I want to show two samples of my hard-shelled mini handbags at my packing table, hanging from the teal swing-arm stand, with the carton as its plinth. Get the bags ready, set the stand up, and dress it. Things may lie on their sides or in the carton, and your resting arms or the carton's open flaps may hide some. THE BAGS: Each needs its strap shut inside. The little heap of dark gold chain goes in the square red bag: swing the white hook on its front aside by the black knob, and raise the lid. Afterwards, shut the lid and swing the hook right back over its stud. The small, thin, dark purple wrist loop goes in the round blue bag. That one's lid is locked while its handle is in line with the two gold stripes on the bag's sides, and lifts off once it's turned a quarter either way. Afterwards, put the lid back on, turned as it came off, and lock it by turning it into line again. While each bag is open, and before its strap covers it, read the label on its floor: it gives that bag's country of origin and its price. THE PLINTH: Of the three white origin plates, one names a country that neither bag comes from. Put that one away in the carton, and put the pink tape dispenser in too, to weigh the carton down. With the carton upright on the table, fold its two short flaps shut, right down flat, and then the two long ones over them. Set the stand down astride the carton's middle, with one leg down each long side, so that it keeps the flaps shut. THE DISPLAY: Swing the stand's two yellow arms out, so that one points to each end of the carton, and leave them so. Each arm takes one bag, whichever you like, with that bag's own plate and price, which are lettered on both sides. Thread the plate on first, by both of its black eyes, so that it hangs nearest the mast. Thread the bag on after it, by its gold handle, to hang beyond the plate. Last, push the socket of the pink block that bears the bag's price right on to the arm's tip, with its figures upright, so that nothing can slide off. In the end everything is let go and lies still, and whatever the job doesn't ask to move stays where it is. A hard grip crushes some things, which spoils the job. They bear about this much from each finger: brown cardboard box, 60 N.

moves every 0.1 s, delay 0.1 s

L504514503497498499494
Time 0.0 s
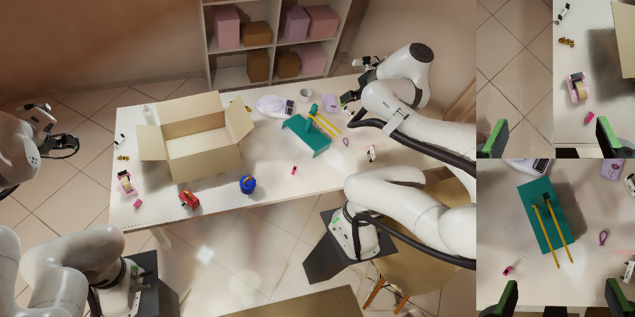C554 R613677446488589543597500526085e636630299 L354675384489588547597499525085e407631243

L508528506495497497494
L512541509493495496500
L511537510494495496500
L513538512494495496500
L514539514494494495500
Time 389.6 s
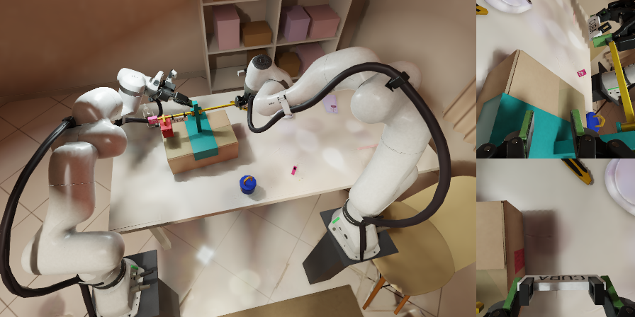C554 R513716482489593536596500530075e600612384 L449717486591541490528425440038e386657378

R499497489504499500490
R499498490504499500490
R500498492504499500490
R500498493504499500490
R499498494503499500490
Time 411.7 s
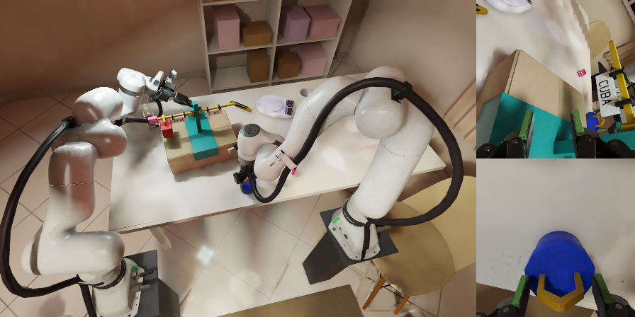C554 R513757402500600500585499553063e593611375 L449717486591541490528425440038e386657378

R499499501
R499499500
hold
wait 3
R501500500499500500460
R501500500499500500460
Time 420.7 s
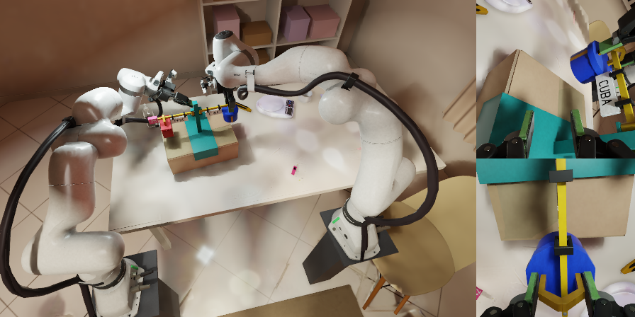C554 R492709473503600501470500595045e583626398 L449717486591541490528425440038e386657378

R497503502
R496502502
R496502502
R496502502
R496501502
R497501501
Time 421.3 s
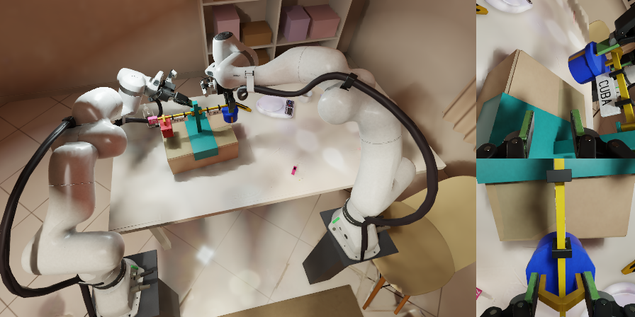C554 R491710473503600501470500595045e582627398 L449717486591541490528425440038e386657378

R498501501
hold
hold
hold
hold
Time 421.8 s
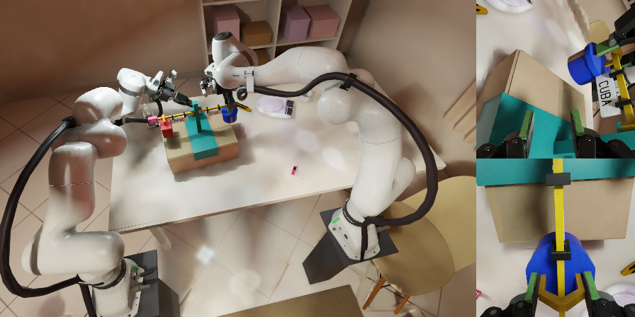C554 R491710473503600501470500595045e582627398 L449717486591541490528425440038e386657378

hold
hold
hold
hold
R501500499500500500519
R501500499500500500519
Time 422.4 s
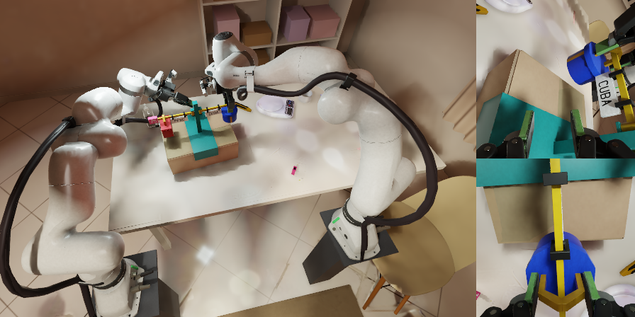C554 R491710474502600501470500595045e582627399 L449717486591541490528425440038e386657378

R501500499500500500519
R501500499500500500513
hold
hold
hold
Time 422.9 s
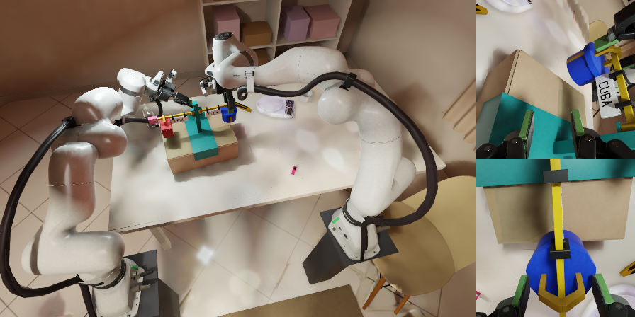C554 R491711474502600501470500595064e582627399 L449717486591541490528425440038e386656378

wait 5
L499486496501500501500
L499472491502499502500
L498458486503498503500
L498461485502497503500
R505480499500501500500 L497451478502496504500
R509462500500503500500 L497443474502494505500
R523461500500508500500 L497443472502494506500
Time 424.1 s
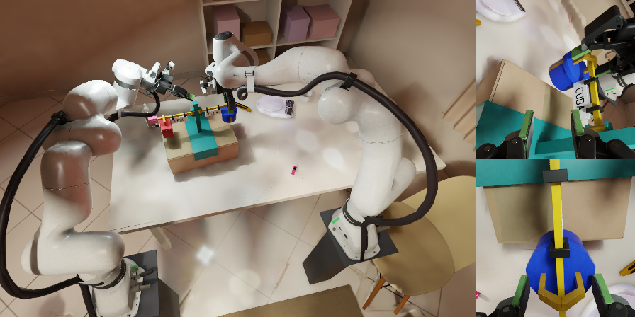C554 R491709474502600501470499596064e583626398 L449703484590543492529428437038e386646373

R535467499499512500500 L496445472502494506500
R545479498498515500500 L496450472502494506500
R540490495497513499500 L496467477501494505500
R541495494497514499506 L495470479500494505500
R541497493497515500506 L495469480500494505500
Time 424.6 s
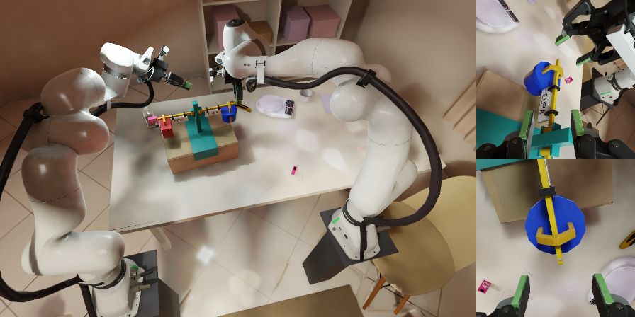C554 R502699476502600503484497599064e590620394 L449682477588547498534432435038e386630361

R544497494497517501505 L495464480501494505500
R536496495498514502500 L495470483501495505500
R537495497499514502500 L495467482501494505500
R538494497499515502500 L495466482501494505500
R541494497499517502500 L494463481502494506500
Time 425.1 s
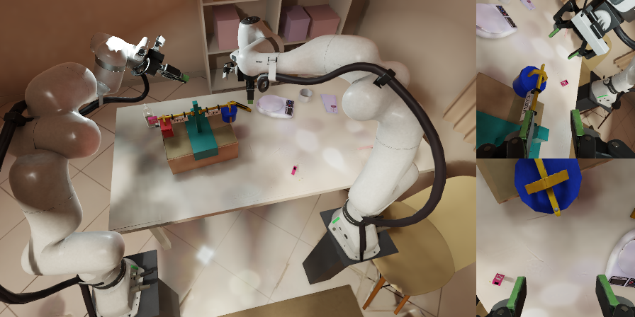C554 R516698477503600502501498600070e597615389 L449669472588548502538434435038e387621352

R534495497499514502500 L494470483501495505500
R535495497499514503506 L494469483501495506500
R536495497499515503506 L494467483501494506500
R540495498499516503505 L495463482502494506500
R533495498499514503500 L495470485502494505500
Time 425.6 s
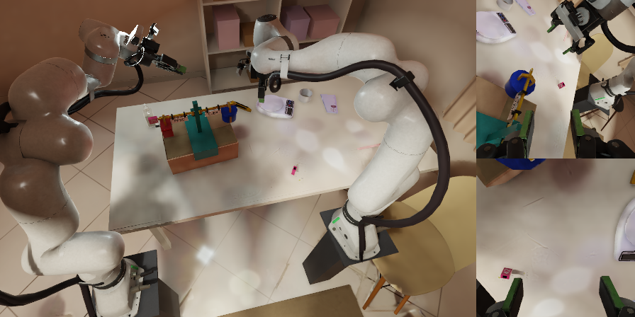C554 R531696477503600501519498598076e603610384 L449654467586551506542438434038e388615343

R534494498499514503509 L499470482502494505500
R535494498499515503509 L503470480502494505500
R539493498499517503507 L507468477502493506500
R532494499499514503500 L507474481502494506500
R533494499499514503500 L514479478502493506500
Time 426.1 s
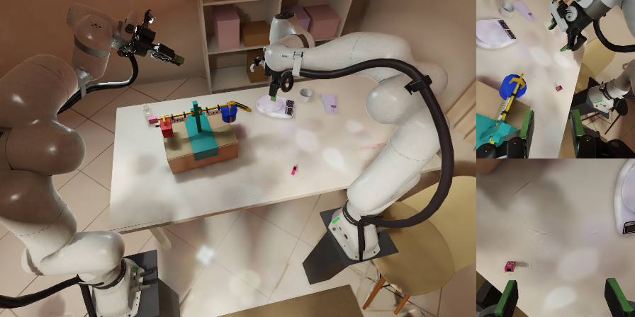C554 R546695478503600501537498593085e609608378 L450640461584553511546441433038e389610334

R534494499500515503500 L520484475503493506500
R538494500500517503500 L527486472503493505500
R530494500500514503500 L522490476502493505500
R532494500499514503500 L524495475502493505500
R533493500499515503500 L525500475503493505500
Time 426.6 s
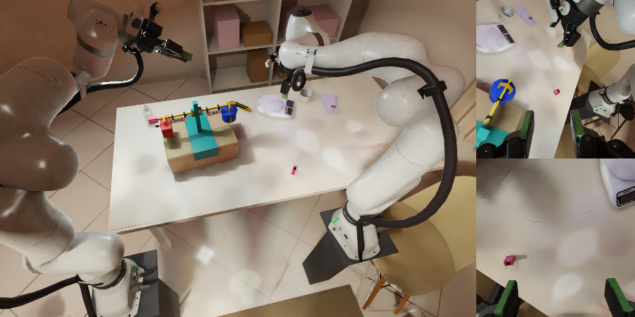C554 R560693479503600501553498585085e613606373 L460632453581556517551446433038e392607323

R537493500499516503500 L530502473503493505500
R530494500499513503500 L525503477502494504500
R518495499499509503500 L526503476502494504500
R505496498499505503500 L527503476503493504500
R498497498499503503500 L530503474503493504500
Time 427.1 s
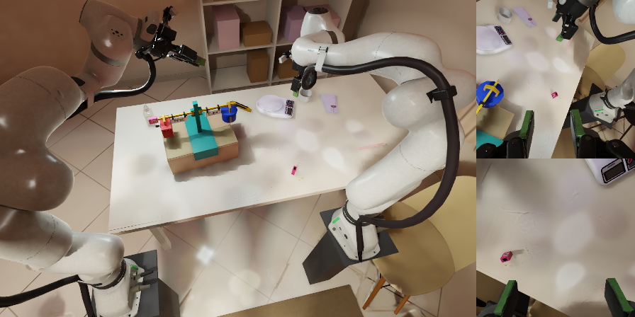C554 R572692479503600501565498576085e617605370 L472632444579557521555449433038e394605314

R495498499499502503500 L525503478503494504500
R495498499499501503500 L525502477503494504500
R496498500 L526502477503493504500
R498498501 L530501475503493504500
R499498501 L525501479503494503500
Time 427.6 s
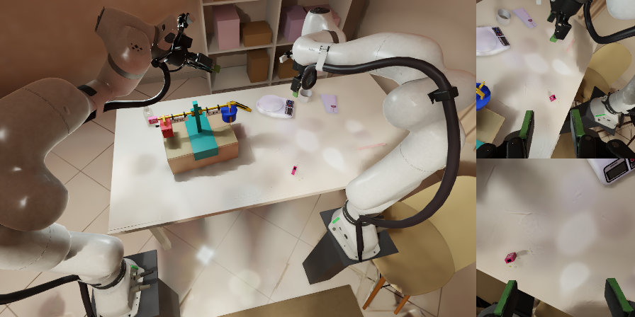C554 R571692479500600500566500575085e617605369 L484632436576559526559453434038e395604307

L526500478503494503500
L526500478503494503500
L531500476503493503500
L525499480503494502500
L527499480503494502500
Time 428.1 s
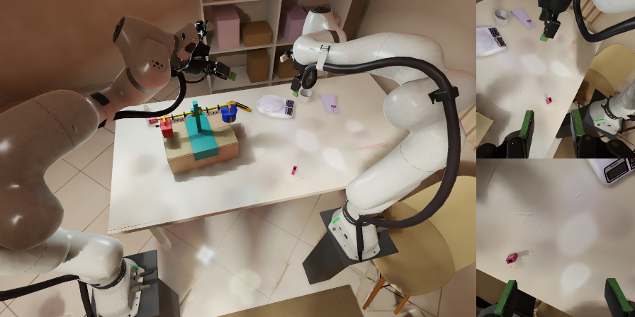C554 R571691479500600500567500575085e617605369 L497633427574560531562457435038e397604302

L527499480504494502500
L531498478504493503500
L526498481503494502500
L527497480503494502500
L528496480504494501500
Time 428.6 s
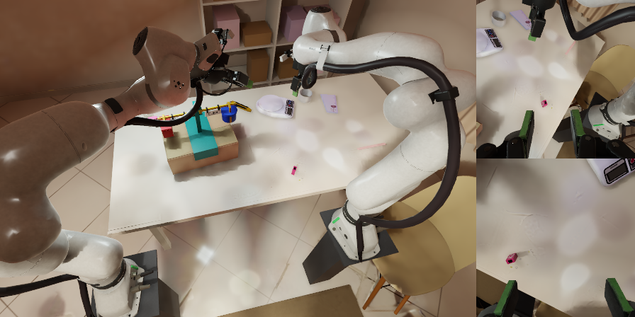C554 R571691479500600500566500575085e617605369 L510633418571561535566461436038e399604299

L532496478504494502500
L527496482504495501500
L528497482504495501500
L529498483504494500500
L534499482504494501500
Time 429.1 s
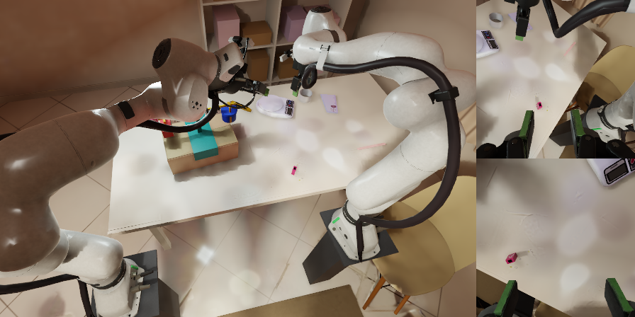C554 R571691479500600500566500575085e617605369 L522633409567562540569466436038e401605297

L529498487503495500500
L530504489504494500500
L531509492504494499500
L535514491505494499500
L529511494503495498500
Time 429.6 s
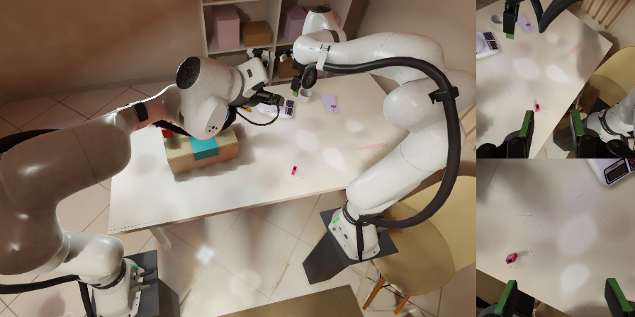C554 R571691479500600500566500575085e617605369 L533637401563562547574472438038e404605297

L525518498503495498500e513502513
L521523503504495498500e513503515
L520531505505495499500
L516524504504496498500
L514525506503496497500
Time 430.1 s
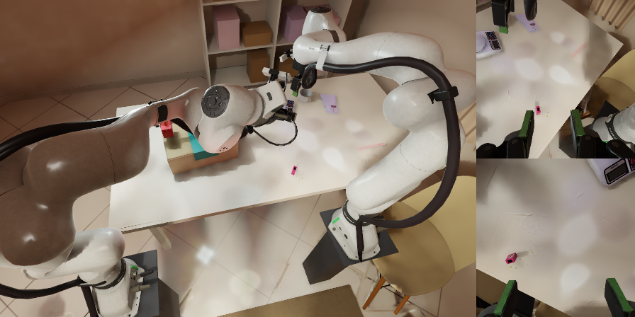C554 R571691479500600500566500575085e617605369 L542649399558562553577478441038e409606301

L512525508503496496500
L512531509504496497500
L510525509504496497500
L510527510505496498500
L512528510506495498500
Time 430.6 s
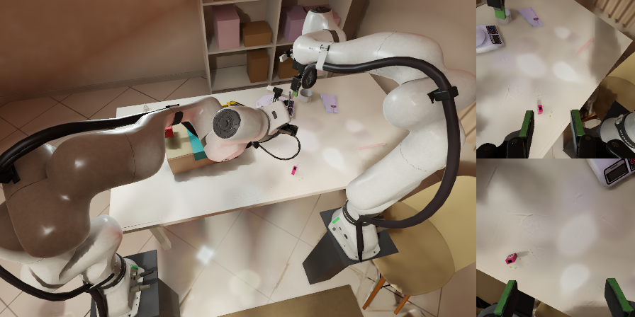C554 R571691479500600500566500575085e617605369 L545663399556562555579479442038e414608304

L515532511506495497500
L514524510506495497500
L515525511506495497500
L517526511506495496500
L519529511506495496500
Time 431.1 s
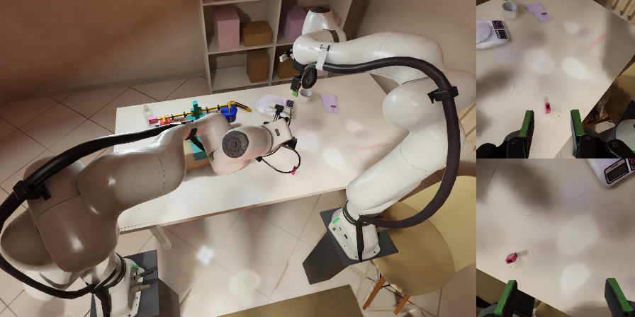C554 R571691479500600500566500575085e617605369 L546679401552561560582484444038e425613299

L517522510506496496500
L518523510506496496500
L520524509507496495500
L521527509507497495500
L521520508506497495500
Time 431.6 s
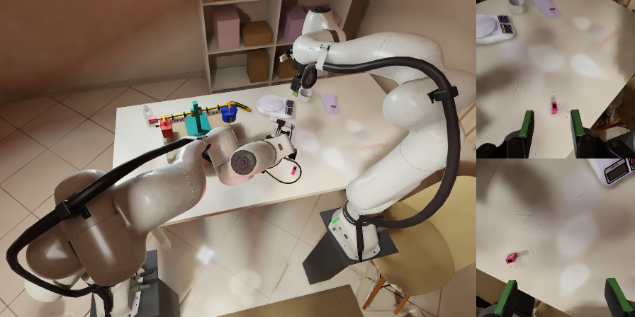C554 R571691479500600500566500575085e617605369 L548694403548559564584488447038e438620295

L522522509506497495500
L524522509506497495500
L527525509507498495500
L526517508506498495500
L527520507507498495500
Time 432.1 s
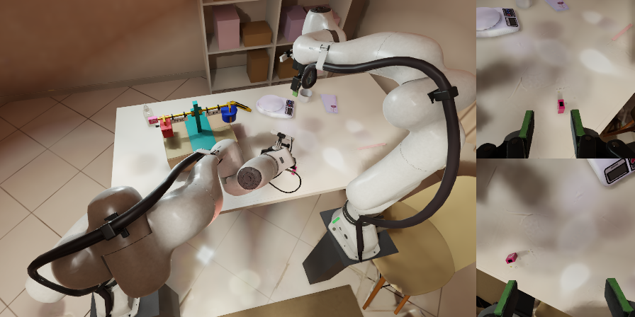C554 R571691479500600500566500575085e617605369 L550710405545558569587492451038e449631292

L529522507507498495500
L530526506507499495500
L529520505506500494500
L530522506506500494500
L530523506507499494500
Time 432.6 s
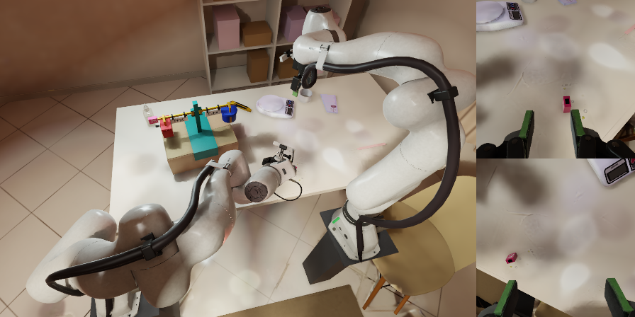C554 R571691479500600500566500575085e617605369 L552724407541555573588496454038e458645289

L532527505507499494500
L531520503506500494500
L532524502506500495500
L532526502506500495500
L533530503506500495500
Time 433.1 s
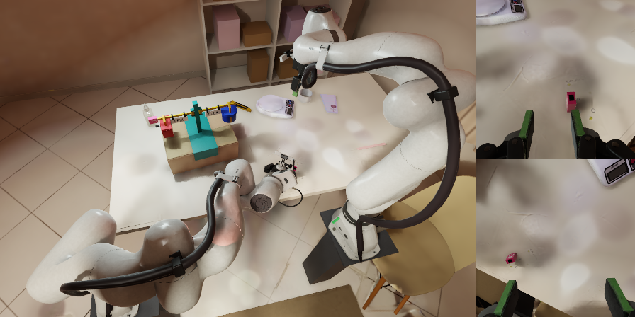C554 R571691479500600500566500575085e617605369 L554738409538552577590499457038e465661287

L531523502505500495500
L531526502505500495500
L531527502505499496500
L531527501506499496500
L531522500506499496500
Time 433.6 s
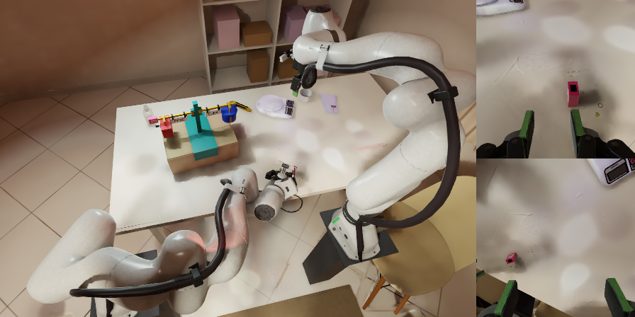C554 R571691479500600500566500575085e617605369 L557753412536549580591501459038e468677287

L532515503505500495500
L532509504505501495500
L532503506504502495500
L531499506503502495500
L529497504502502495500
